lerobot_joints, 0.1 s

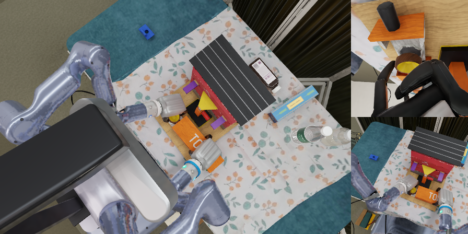R joints 81 -101 -8 -110 1 91 -16, 356 -94 46, -1 58 -82, 100 3 1, 76, tips -36 49 130, -36 140 138, -33 84 80, -50 84 71, -68 90 65. L joints -72 -95 -5 -108 6 73 46, 347 55 41, -21 -58 -78, 97 -21 -11, 50, tips 47 56 130, 50 126 138, 39 83 80, 54 85 69, 70 91 59. Camera 247 -77 1108, 10 12 -99, 78 -62 0
{"right_j1.pos": 81.2, "right_j2.pos": -101.2, "right_j3.pos": -7.9, "right_j4.pos": -109.5, "right_j5.pos": 1.4, "right_j6.pos": 91.3, "right_j7.pos": -16.3, "right_grip.pos": 76, "right_thumb_x.pos": -35.7, "right_thumb_y.pos": 48.6, "right_thumb_z.pos": 130.1, "right_index_x.pos": -36.5, "right_index_y.pos": 140.0, "right_index_z.pos": 138.2, "right_middle_x.pos": -33.2, "right_middle_y.pos": 84.0, "right_middle_z.pos": 79.6, "right_ring_x.pos": -49.8, "right_ring_y.pos": 84.2, "right_ring_z.pos": 71.3, "right_little_x.pos": -67.7, "right_little_y.pos": 89.8, "right_little_z.pos": 64.7, "left_j1.pos": -72.2, "left_j2.pos": -95.4, "left_j3.pos": -5.0, "left_j4.pos": -108.5, "left_j5.pos": 6.5, "left_j6.pos": 73.4, "left_j7.pos": 46.4, "left_grip.pos": 50, "left_thumb_x.pos": 47.1, "left_thumb_y.pos": 55.8, "left_thumb_z.pos": 130.2, "left_index_x.pos": 50.4, "left_index_y.pos": 125.9, "left_index_z.pos": 137.9, "left_middle_x.pos": 39.4, "left_middle_y.pos": 83.3, "left_middle_z.pos": 79.8, "left_ring_x.pos": 54.0, "left_ring_y.pos": 84.8, "left_ring_z.pos": 68.6, "left_little_x.pos": 69.9, "left_little_y.pos": 91.3, "left_little_z.pos": 59.0}

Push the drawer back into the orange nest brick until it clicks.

{"right_j1.pos": 81.2, "right_j2.pos": -101.2, "right_j3.pos": -7.9, "right_j4.pos": -109.5, "right_j5.pos": 1.4, "right_j6.pos": 91.3, "right_j7.pos": -16.3, "right_grip.pos": 30, "right_thumb_x.pos": -35.7, "right_thumb_y.pos": 48.6, "right_thumb_z.pos": 130.1, "right_index_x.pos": -36.5, "right_index_y.pos": 139.9, "right_index_z.pos": 138.1, "right_middle_x.pos": -33.2, "right_middle_y.pos": 84.0, "right_middle_z.pos": 79.6, "right_ring_x.pos": -49.8, "right_ring_y.pos": 84.2, "right_ring_z.pos": 71.3, "right_little_x.pos": -67.7, "right_little_y.pos": 89.8, "right_little_z.pos": 64.7, "left_j1.pos": -71.7, "left_j2.pos": -96.6, "left_j3.pos": -4.5, "left_j4.pos": -106.9, "left_j5.pos": 7.3, "left_j6.pos": 73.0, "left_j7.pos": 46.0, "left_grip.pos": 0, "left_thumb_x.pos": 47.1, "left_thumb_y.pos": 55.5, "left_thumb_z.pos": 130.2, "left_index_x.pos": 50.4, "left_index_y.pos": 125.8, "left_index_z.pos": 137.9, "left_middle_x.pos": 39.4, "left_middle_y.pos": 83.3, "left_middle_z.pos": 79.8, "left_ring_x.pos": 54.0, "left_ring_y.pos": 84.7, "left_ring_z.pos": 68.6, "left_little_x.pos": 70.0, "left_little_y.pos": 91.3, "left_little_z.pos": 59.1}
